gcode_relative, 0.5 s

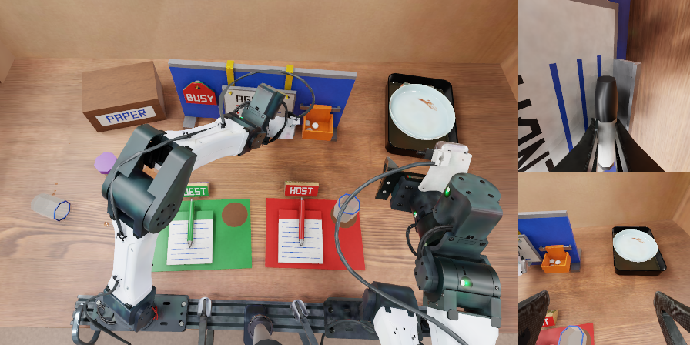R 233 -284 267, 90 -14 -42, -16 -99 -1, 94. L 480 1 77, 72 -5 -69, -69 6 -72, 15. Camera -47 1 799, 45 0 -89, 1 -100 1

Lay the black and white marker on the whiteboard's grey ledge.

T1 G91 G1 X0.0 Y0.0 Z0.0 A0.0 B0.0 C0.0 S94.8
T2 G91 G1 X0.2 Y-0.2 Z0.5 A-0.1 B-0.1 C0.0 S26.7
